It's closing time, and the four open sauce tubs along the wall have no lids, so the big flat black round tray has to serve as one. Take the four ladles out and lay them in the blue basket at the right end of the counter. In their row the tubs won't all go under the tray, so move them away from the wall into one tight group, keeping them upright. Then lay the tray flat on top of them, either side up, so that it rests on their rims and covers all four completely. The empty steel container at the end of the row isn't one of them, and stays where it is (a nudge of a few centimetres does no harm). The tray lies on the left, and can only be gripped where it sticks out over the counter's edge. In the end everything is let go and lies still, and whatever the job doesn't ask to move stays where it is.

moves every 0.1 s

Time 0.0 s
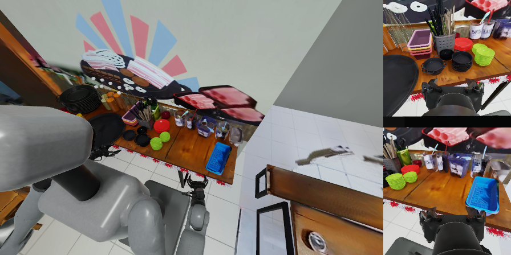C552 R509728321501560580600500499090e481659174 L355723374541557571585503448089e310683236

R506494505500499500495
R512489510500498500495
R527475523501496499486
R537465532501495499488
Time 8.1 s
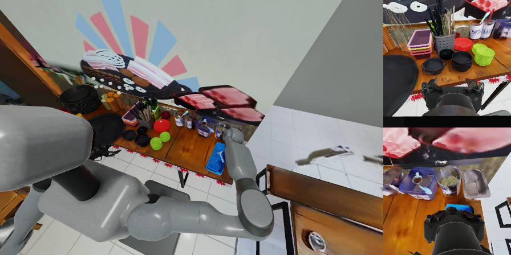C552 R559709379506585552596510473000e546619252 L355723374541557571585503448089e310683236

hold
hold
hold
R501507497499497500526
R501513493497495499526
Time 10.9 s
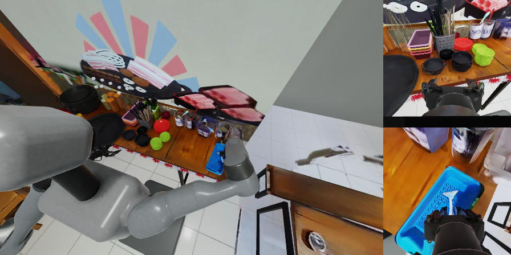C552 R562748362496597523599500517026e541611281 L355723374541557571585503448089e310683236

R500524505e493506527
R501522502
R499516500
R499511500
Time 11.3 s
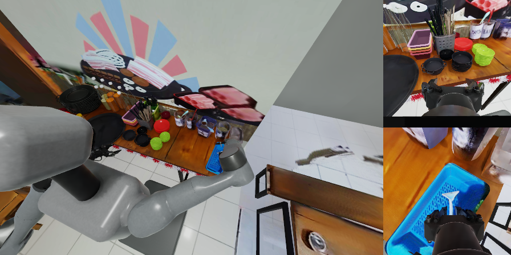C552 R562755363497598522599500517026e539613288 L355723374541557571585503448089e310683236

R499505501500500500474
R500502500500500500474e497499505
R500501500500500500483e497498505
R501501499499500500489
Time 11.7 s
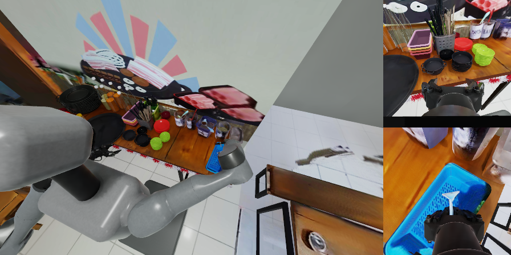C552 R562756364496598522599500517011e538613289 L355723374541557571585503448089e310683236

R501501499500500500489
R500501499500500500489
R499497499
R499492499
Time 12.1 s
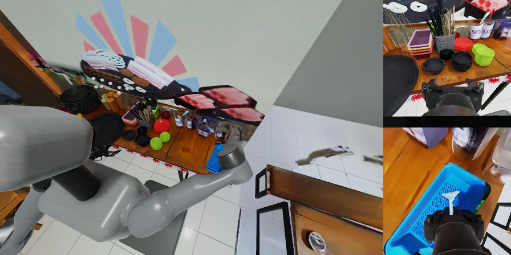C552 R562755364496598522599500517011e538613289 L355723374541557571585503448089e310683236

R500481499
R500474499
R500476501e494481497
R500483501e493484501
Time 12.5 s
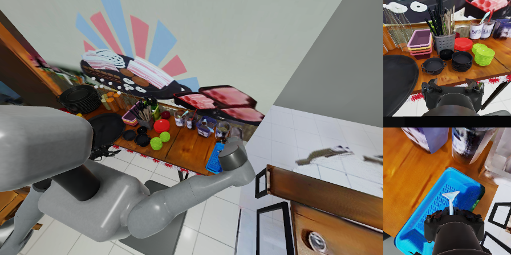C552 R562747363496598522599500517011e537608286 L355723374541557571585503448089e310683236

R500492500
R500496501
hold
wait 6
R499501501500504500490
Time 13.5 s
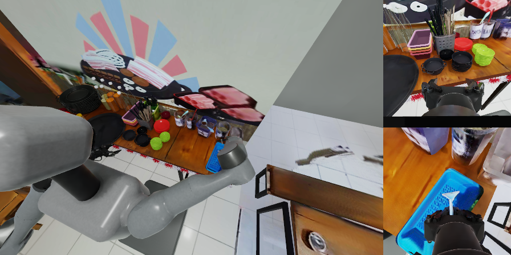C552 R562746363497598522599500516011e536606287 L355723374541557571585503448089e310683236

R498501502500508500490
R495502503500515500490
R494503504500521500490e496497505
R492506504500523500490e494497510
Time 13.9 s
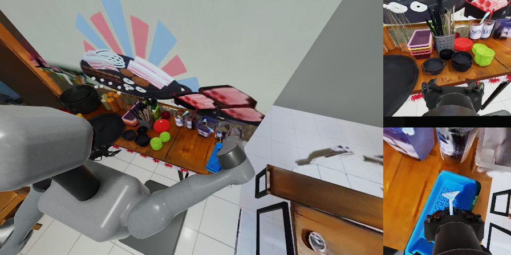C552 R561747365502597523600500490011e536606287 L355723374541557571585503448089e310683236

R494508503499523499490
R494515501499519500490
R494521500499516501490
R497519498499511500490e495507515
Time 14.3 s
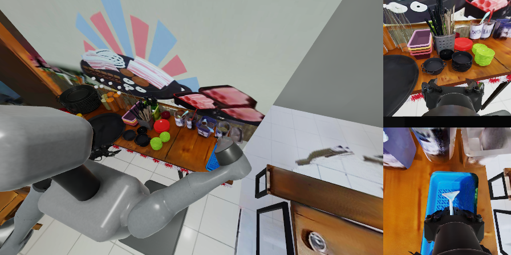C552 R559752365508598521593500464011e535607291 L355723374541557571585503448089e310683236

R499514499500506500490e495504514
R501506499499502499517
R501502497499500500517
R501500499500500500514
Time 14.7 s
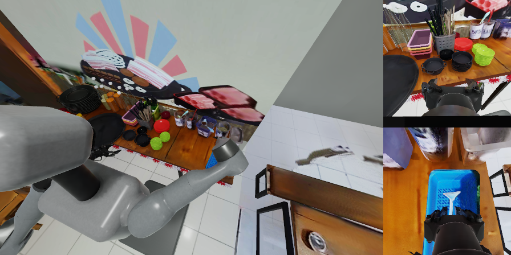C552 R558754365509598520592500461024e534608294 L355723374541557571585503448089e310683236

R502500499500500500505
R502500499
hold
R502500499
hold
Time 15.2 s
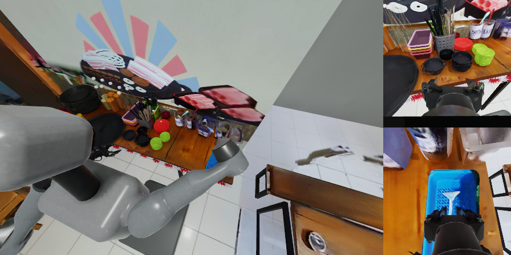C552 R558754365509598520592500461027e534608294 L355723374541557571585503448089e310683236

hold
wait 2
R500491500501500500500
R500482500503499500500
R497462504507497501500
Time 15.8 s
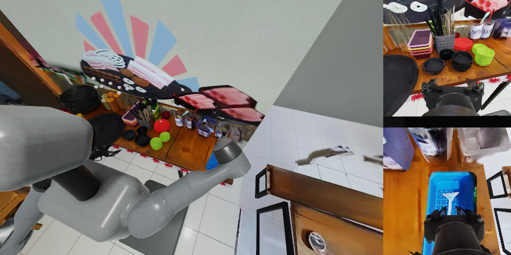C552 R558749365508597523593501463027e534605290 L355723374541557571585503448089e310683236

R493447507510496503500
R483442521515496504505
R474446530519495504505
R466452536520493505508
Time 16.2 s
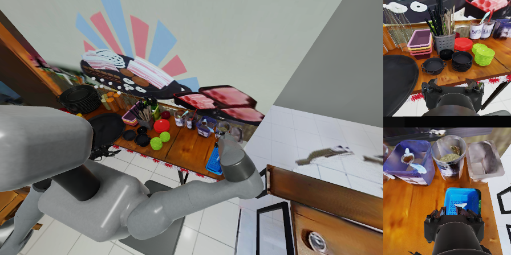C552 R551729375502590544595512471031e536598275 L355723374541557571585503448089e310683236

R463455538521492506506
R462458543521492505509e511512474
R463462543521493505506e511517483
R463469548521493506507
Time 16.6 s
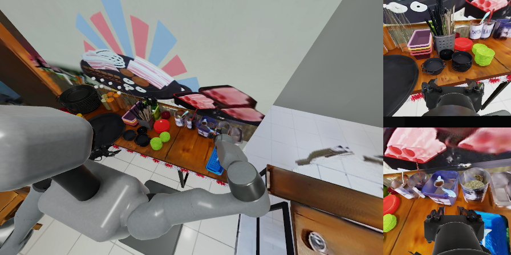C552 R537712394490572569596525488040e540601267 L355723374541557571585503448089e310683236

R465478547519492506500
R468487551519492505500
R470493554519493504500
R469503557518493504500e500535546
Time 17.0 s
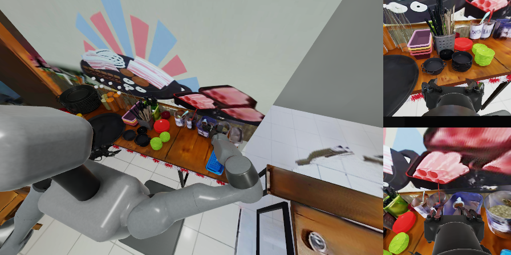C552 R525703416478548585595532507043e541610277 L355723374541557571585503448089e310683236

R469508559517492505500e496542552
R471512558516492505500
R473512558516493504500
R478512543512495503500
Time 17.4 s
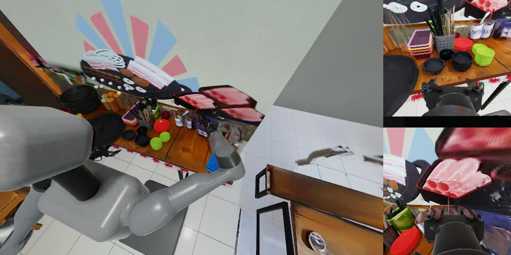C552 R516703440467524591591533524043e538625296 L355723374541557571585503448089e310683236

R483512528507497502500
R491507513503499501500
R495503505
R498500501
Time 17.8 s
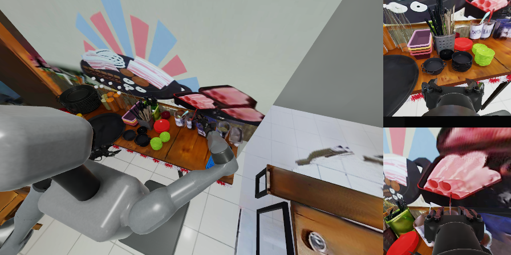C552 R513705445465519592590533527043e535632303 L355723374541557571585503448089e310683236

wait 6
R498501504
R497502507
R494503516
R491505522
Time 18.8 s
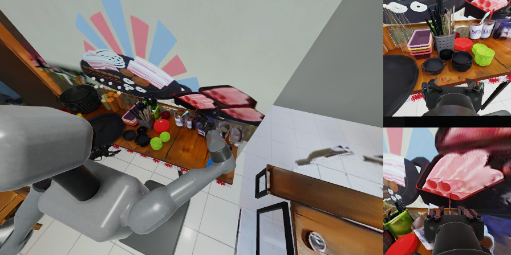C552 R512706449466519592590533527043e533633306 L355723374541557571585503448089e310683236

R488505526
R487506526
R491504519
R493503513
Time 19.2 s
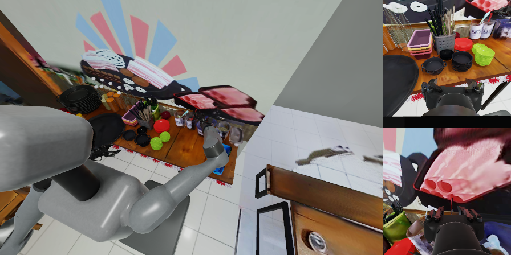C552 R508708458465519592590533527043e528637313 L355723374541557571585503448089e310683236

R498502506500499500460
R499501502500499500460
R501501500500500500467
R500500500500500500487
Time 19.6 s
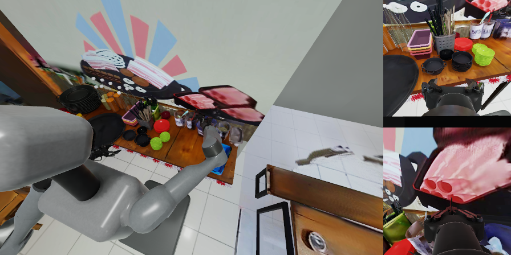C552 R507708459465519592590533528003e527638314 L355723374541557571585503448089e310683236

hold
hold
hold
R500491499
R500482498
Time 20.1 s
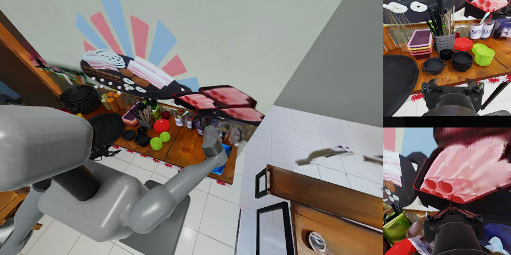C552 R507707458465519592590534528003e527636313 L355723374541557571585503448089e310683236

R500460498
R501443497
R501446498
R501461498e509483485
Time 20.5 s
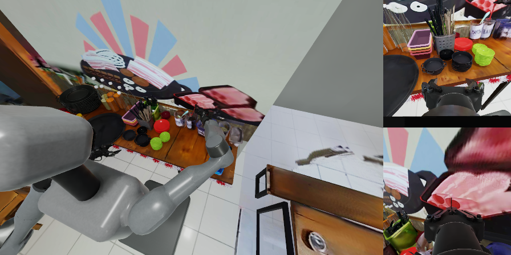C552 R507690458465519592590533528003e530627308 L355723374541557571585503448089e310683236

R501483498e506494491
R501491500
R501497500
R500497500
R500497500
R500497500
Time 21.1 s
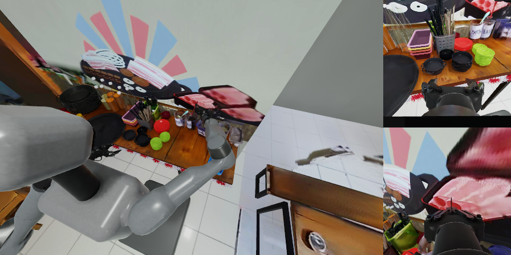C552 R507687457465519592590533528003e531625307 L355723374541557571585503448089e310683236

R500498500
hold
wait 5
R504501492497501499498
R508502483494502499498
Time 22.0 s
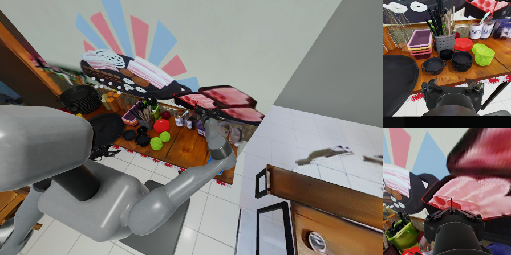C552 R507687455466522591590534526003e533623304 L355723374541557571585503448089e310683236

R518504464488504498497
R526507448483506497498
R531504439482507497498
R531503437482507497498
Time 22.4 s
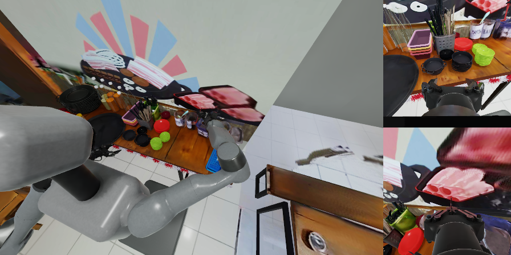C552 R516692434474545585593535510003e538612288 L355723374541557571585503448089e310683236

R531504437481507496498
R532503438481507496498e511488449
R531506441482507497498e508494456
R532510445482507498498
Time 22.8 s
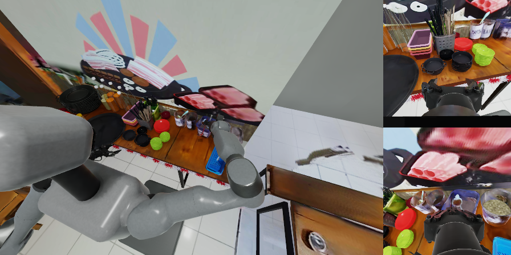C552 R528697408484569570595530491003e541606270 L355723374541557571585503448089e310683236

R532518447481507497498
R534521450482507496498
R533529452481507496498
R535533454481507497498e491482509
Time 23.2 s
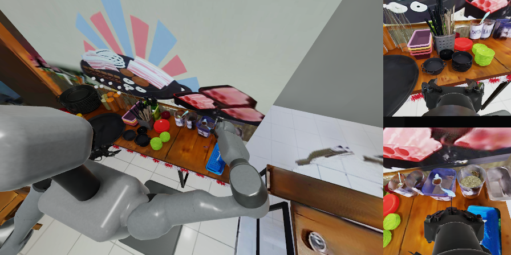C552 R541707387493587550594522475003e541603266 L355723374541557571585503448089e310683236

R537538457481507496498e487480522
R540542458480507495498
R538546459479506495498
R538549458479507496498e478489554
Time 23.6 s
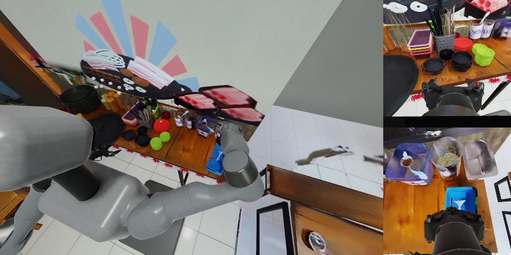C552 R554724370500597525592510461003e536599276 L355723374541557571585503448089e310683236

R532548465483505496498e478494554
R529544472486503495498
R515541484492502497498
R507540491496501499498
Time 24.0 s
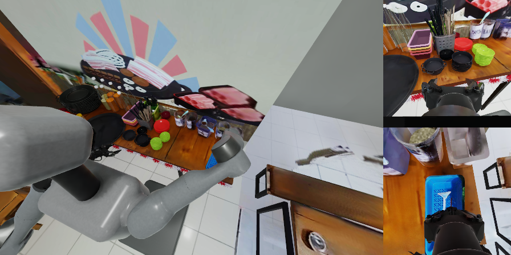C552 R563740362505599511590500456003e532600292 L355723374541557571585503448089e310683236

R502529495e497513519
R501520497e495508515
R502508498499500499524
R501502498499500499524
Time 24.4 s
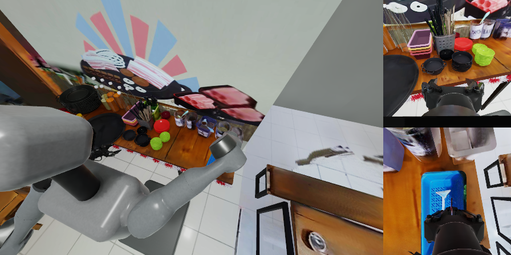C552 R563746361504599510590500456013e531604296 L355723374541557571585503448089e310683236

R501500499499500499519
R501500499499500500505
hold
R502501499
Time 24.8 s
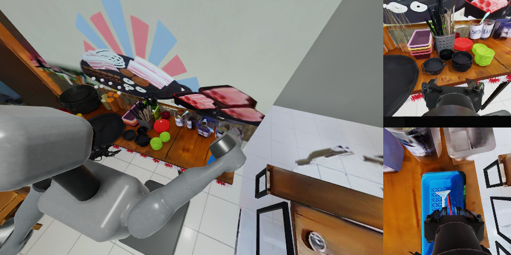C552 R563746361504599509590500456025e531603296 L355723374541557571585503448089e310683236

R501501498
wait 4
R500491500502500500500
R500482500503500500500
R497463505507502501500
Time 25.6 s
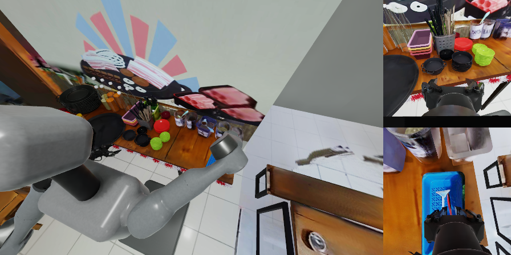C552 R563741361504599511590501456025e531600292 L355723374541557571585503448089e310683236

R494449508511503501500
R481449521516503501505
R468457531518504502505
R455465537518504503508e508495465
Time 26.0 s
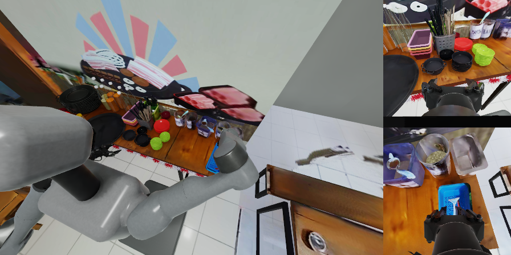C552 R555724370505595532587511452029e532592279 L355723374541557571585503448089e310683236

R451468542519504503506e512505468
R446471544520503504508
R448473543520503503506
R448477542519504503508e514522492
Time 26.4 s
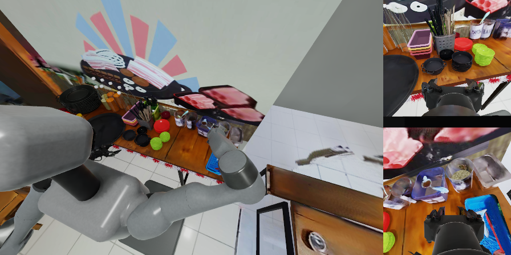C552 R537712389507582557584526452038e535594273 L355723374541557571585503448089e310683236

R447481542519503503505e516530499
R446487543519503504505
R447492541518503504500
R445497543518503503500e503531537
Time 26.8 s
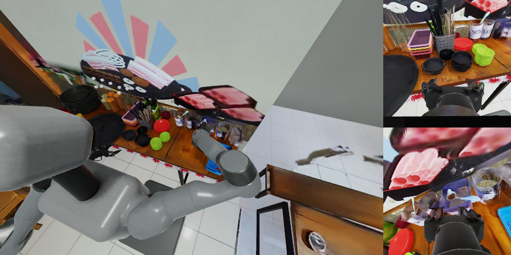C552 R519704409509562578580542457043e538604280 L355723374541557571585503448089e310683236

R444502543517503502500e501540544
R444507543517503504500
R443510545517502503500
R446510544516502502500e480551557
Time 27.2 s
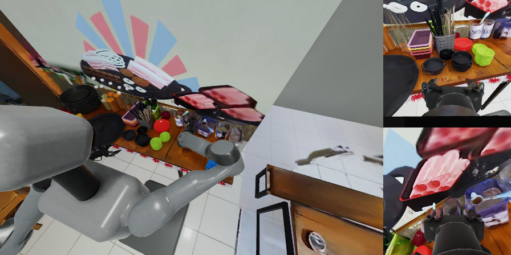C552 R500703429513538591577555466043e535619299 L355723374541557571585503448089e310683236

R446510543516502502500e487582540
R461511531511502503500
R476515517506502504500
R491506508503502502500e497535501
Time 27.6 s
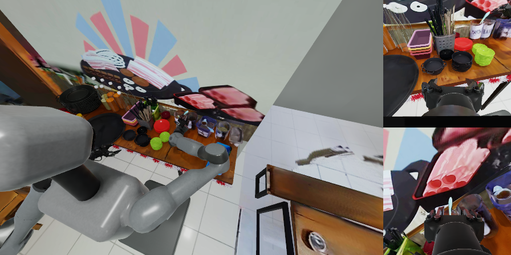C552 R486705441514524596576560474043e531642308 L355723374541557571585503448089e310683236

R497504502e499517499
hold
R502499500
R502500500
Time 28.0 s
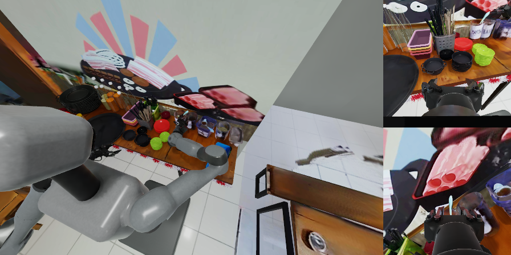C552 R485706441515524596575561473043e531646308 L355723374541557571585503448089e310683236

hold
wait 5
R501501504
R502501508
R502503516e497519500
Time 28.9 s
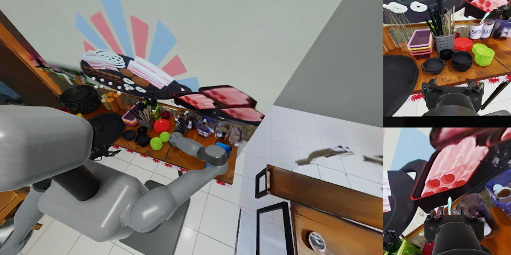C552 R487706443515524596575561473043e530647309 L355723374541557571585503448089e310683236

R502505523e494525502
R506508525
R505507526
R502504520
